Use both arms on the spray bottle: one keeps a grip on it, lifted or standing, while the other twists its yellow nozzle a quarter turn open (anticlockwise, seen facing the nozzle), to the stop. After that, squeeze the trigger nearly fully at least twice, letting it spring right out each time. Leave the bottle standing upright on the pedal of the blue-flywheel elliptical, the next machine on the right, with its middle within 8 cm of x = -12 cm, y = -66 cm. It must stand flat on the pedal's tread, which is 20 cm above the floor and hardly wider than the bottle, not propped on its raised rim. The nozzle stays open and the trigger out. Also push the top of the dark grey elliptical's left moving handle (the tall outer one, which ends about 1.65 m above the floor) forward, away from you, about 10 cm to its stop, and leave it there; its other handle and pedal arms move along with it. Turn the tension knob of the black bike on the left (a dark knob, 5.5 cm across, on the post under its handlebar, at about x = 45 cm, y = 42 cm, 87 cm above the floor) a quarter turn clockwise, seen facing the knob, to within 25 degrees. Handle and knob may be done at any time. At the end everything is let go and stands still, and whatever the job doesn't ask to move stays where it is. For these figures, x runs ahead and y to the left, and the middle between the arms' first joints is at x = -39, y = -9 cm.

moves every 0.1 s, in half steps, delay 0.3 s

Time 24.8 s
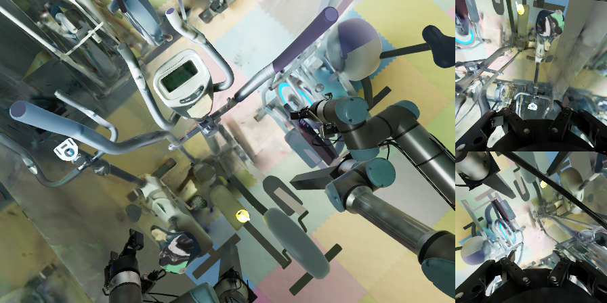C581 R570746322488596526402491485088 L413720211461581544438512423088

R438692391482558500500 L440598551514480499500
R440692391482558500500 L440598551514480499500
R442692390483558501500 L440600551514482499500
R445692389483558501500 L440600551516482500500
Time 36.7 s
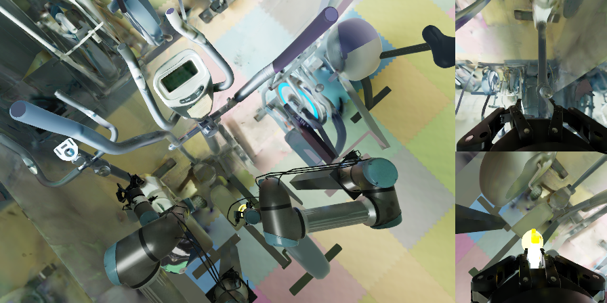C581 R530904219500600500499500600031 L377816263441550564427502432064

R526398614500454500490 L731466485526550506495
R525400616501454498490 L733478492523550507494
R523402617501452498490 L734488497523550507494
R524404620501452498490 L733500505523548507494
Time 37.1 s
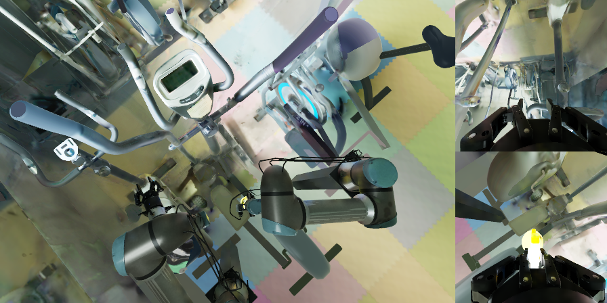C581 R533891233500600500481500598031 L404810261455540580414506449059

R522406622500450500490 L733508510523546507495
R522408622500450500490 L733518517522546505494
R521408623500450500490 L731526519522544505495
R521410623500448500490 L729534525522544505494
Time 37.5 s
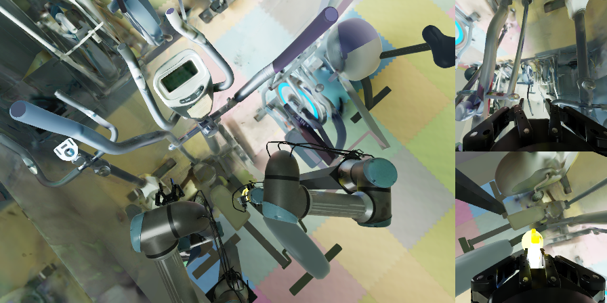C581 R535880247500600500462500592031 L432808261472531591406508468053

R521412626500448500490 L728540526520542504494
R521414626498446499490 L725546532520542504494
R521416629498446499490 L724550534520540504495
R521416629498446499490 L724556536520540504495
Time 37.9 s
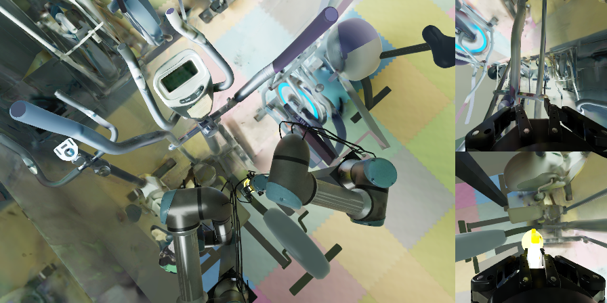C581 R537869262500600500443500582031 L460811264489522597401507487048

R521418629500446500490 L723560538520540504500
R519420629500444500490 L722562540520538504495
R519420629500444500490 L720562541520538504495
R518426623500446500490 L709560539519536506495
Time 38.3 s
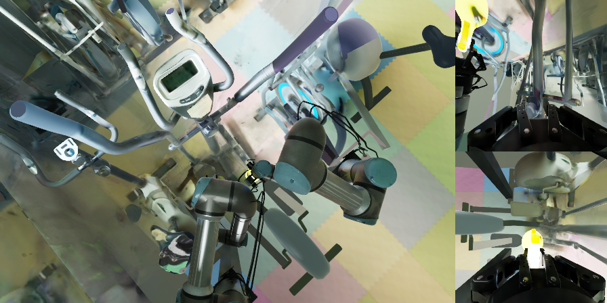C581 R539858277500600500426500568031 L487817269505513599400506504043

R518430618500450500490 L697556537517534504500
R516442601500456500490 L671550531515530505500
R514450588500462500490 L647544525513526503500
R511462564500470497490 L611534518510520503500
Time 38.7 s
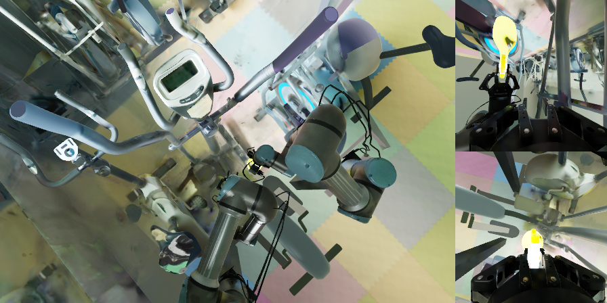C581 R540849293500600500413500549031 L513824274520505598402503520039

R509472548500478497490 L582526515506514502500
R505482531498486499490 L553518509504510501500
R503490518500492500490 L530512505
R502496510 L517508502
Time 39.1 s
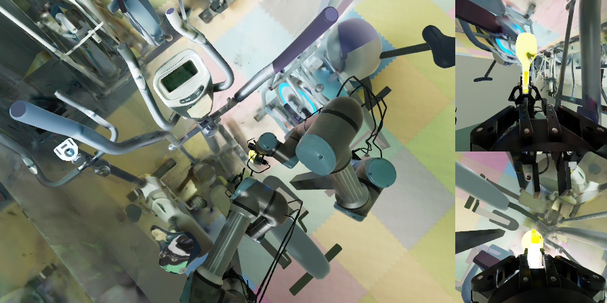C581 R542843303500600500406500535031 L530829278530501595405501530037

R502498504 L508506499
L504504498
L501504498
hold
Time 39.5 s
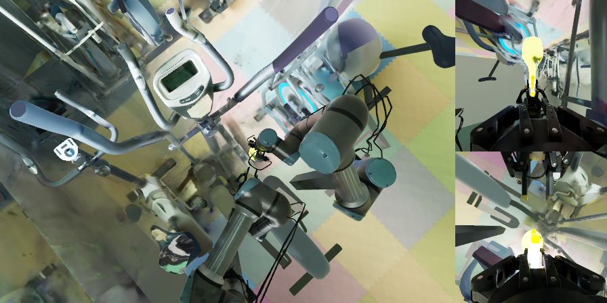C581 R542842305500600500405500532031 L533830278532500595405500532037

hold
hold
hold
hold
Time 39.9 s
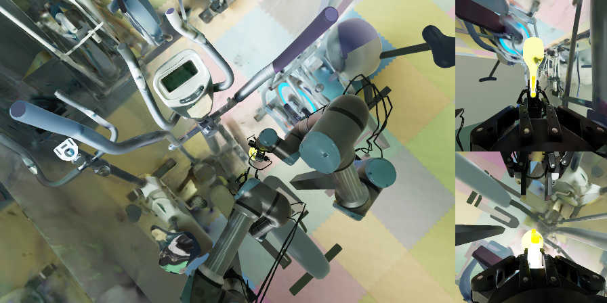C581 R542842305500600500405500532031 L533830278533500595405500533037

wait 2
L504498511
L507498522
L515496541
L523494559
L527494570
L530494579
L528494574
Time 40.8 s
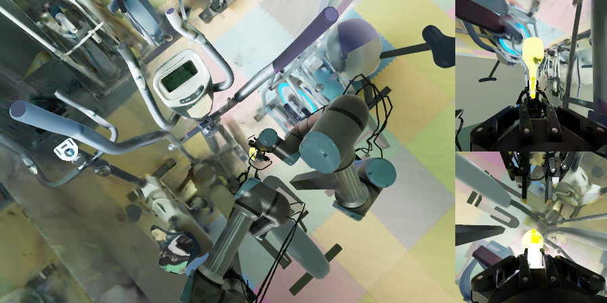C581 R542842305500600500405500532031 L534830281532500595405500532037

L525494569
L520496554500500500495
L515496541500500500495
L509496526500500500464
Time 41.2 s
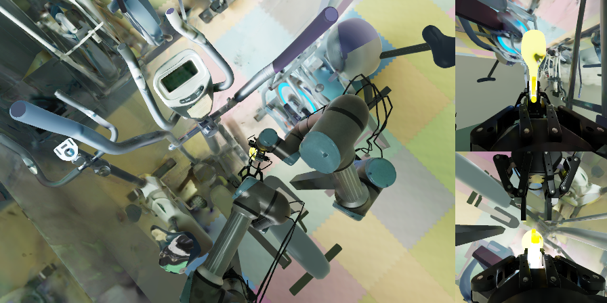C581 R542842305500600500405500532031 L537830289532500595405500532037

L507496516500500500464
L504496511498500499467
L503496505500500497469
L502496504496500486480
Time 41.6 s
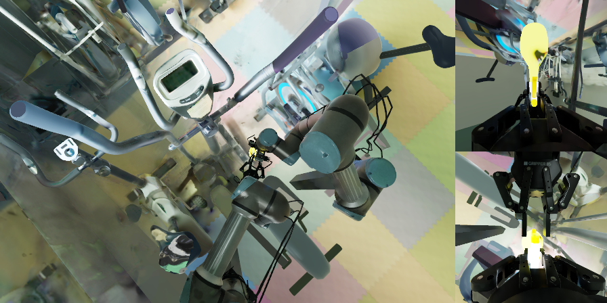C581 R542842305500600500405500532031 L539830294532500595405500532031

L500496503492498475487
L500498503483498446487
L500498503474498423487
L500498503463500395490
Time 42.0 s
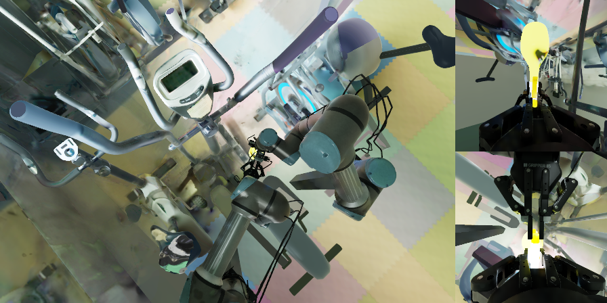C581 R542842305500600500405500532031 L539830294533500595405503533013

L500498503458500374490
L500498503452500362490
L499498502450500355490
L499500502452500356490
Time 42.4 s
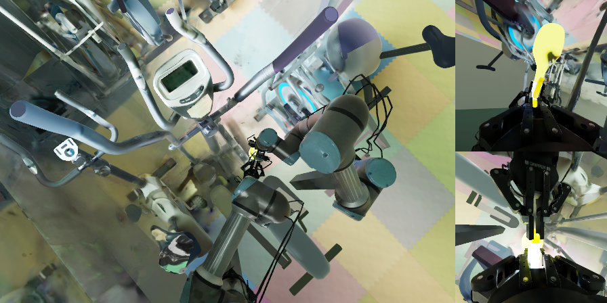C581 R542842305500600500405500532031 L539830294532500595413538530013

L499500502452500359490
R503502497 L499500502458500374490
R501502496 L497502500462500388490
R501502496 L497502500469498410490
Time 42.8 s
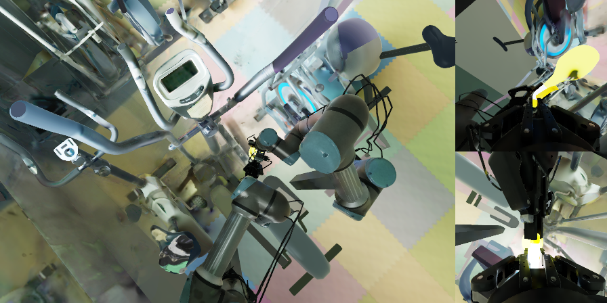C581 R542842305500600500405500532031 L539829294533500595451586517013

R501502496 L497504500473498427490
R502502494 L497504500480498446490
R504502495 L497504500484498460490
R504502495 L497504500490500475490
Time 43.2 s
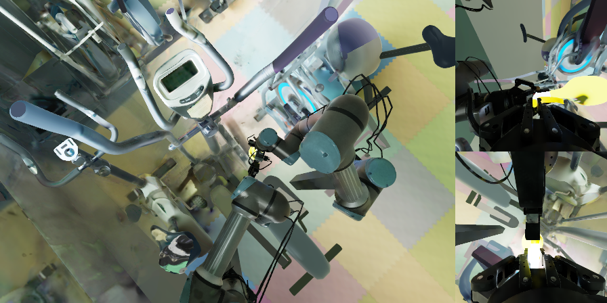C581 R542842306500600501405499532031 L539829294533499594494600503013

R502502494 L497504500493500484490
R502502494 L497504500497500492490
R502502494 L497504500
R504502495 L497504500
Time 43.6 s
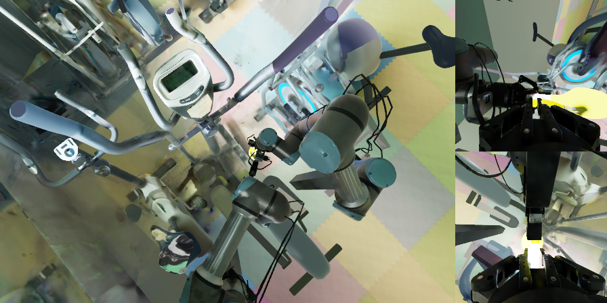C581 R542842306500600500405500532031 L539829294532499595510599497013

R504502495 L497504500
R504502495 L497504500
R504502495 L497504500
R504502495 L497504500497498500518
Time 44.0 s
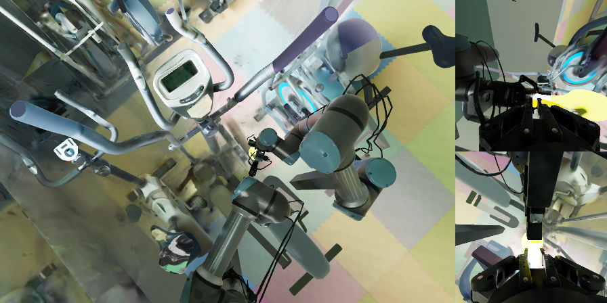C581 R542842306500600500405499532031 L539829294533499594512599497013

R504502495 L497504500497498500518
R504502495 L492506482497498500522
R504502495 L484506463499498502522
R503502497498490499490 L480510441504500517526
R501502498498482499490 L480514422509500529513
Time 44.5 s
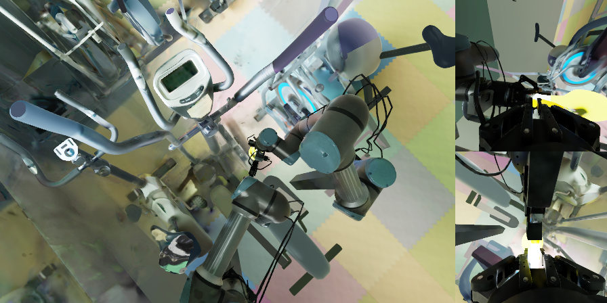C581 R542842305500600500405500532031 L539829294532500595512599496025

R501502498500464500490 L485520434517500548516
R500500500500448500490 L493526452520500562515
R499500502500432500490 L501528472524500573515
R500500500500420500490 L506532484526500580512
